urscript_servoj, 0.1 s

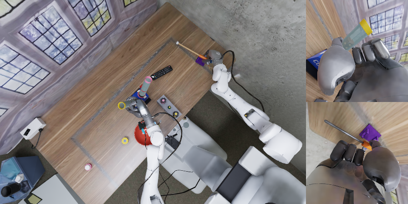R joints -67 -27 6 -113 -64 -62 38, 463 -545 58, 26 0 -97, -16 99 -4, 15, tips -43 -149 233, -42 -174 233, -17 -140 135, 2 -140 134, 18 -144 125. L joints 35 38 52 -116 128 -10 -36, 610 73 180, 80 55 -25, 60 -73 33, 38, tips -62 141 229, -61 190 229, -28 144 137, -6 147 132, 11 152 128. Camera 395 82 1123, 11 -13 -98, -74 -68 0
servoj([-1.1659, -0.4685, 0.1129, -1.9641, -1.1252, -1.0830, 0.6582]) # right
rq_move(214) # right
set_thumb([-0.043, -0.149, 0.233]) # right
set_index([-0.042, -0.174, 0.233]) # right
set_middle([-0.017, -0.140, 0.135]) # right
set_ring([0.002, -0.140, 0.134]) # right
set_little([0.018, -0.144, 0.125]) # right
servoj([0.6090, 0.6591, 0.9008, -2.0272, 2.2422, -0.1667, -0.6331]) # left
rq_move(153) # left
set_thumb([-0.062, 0.141, 0.229]) # left
set_index([-0.061, 0.190, 0.229]) # left
set_middle([-0.028, 0.144, 0.137]) # left
set_ring([-0.006, 0.147, 0.132]) # left
set_little([0.011, 0.152, 0.128]) # left

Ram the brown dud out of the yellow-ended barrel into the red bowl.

rq_move(255) # right
set_index([-0.042, -0.173, 0.233]) # right
servoj([0.6388, 0.7806, 0.9009, -2.0156, 2.2736, -0.0542, -0.4114]) # left
rq_move(255) # left
